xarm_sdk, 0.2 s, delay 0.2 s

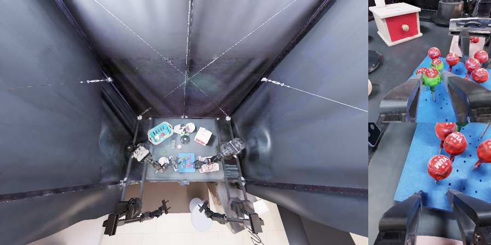R -169 -95 30, -17 78 -60, 98 22 1, 31. L -110 37 92, 44 -88 -16, -89 -45 2, 26. Camera -252 44 1246, 44 -3 -90, 0 -100 3
right.set_servo_cartesian([-169.4, -95.3, 30.1, 178.9, -53.1, 103.5])
right.set_gripper_position(426)
left.set_servo_cartesian([-109.7, 36.6, 91.6, 171.9, -80.8, -55.4])
left.set_gripper_position(361)

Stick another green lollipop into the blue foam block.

right.set_servo_cartesian([-169.3, -95.5, 30.2, 178.7, -53.0, 103.6])
right.set_gripper_position(420)
left.set_servo_cartesian([-108.9, 37.5, 80.1, 174.2, -80.7, -57.7])
left.set_gripper_position(108)
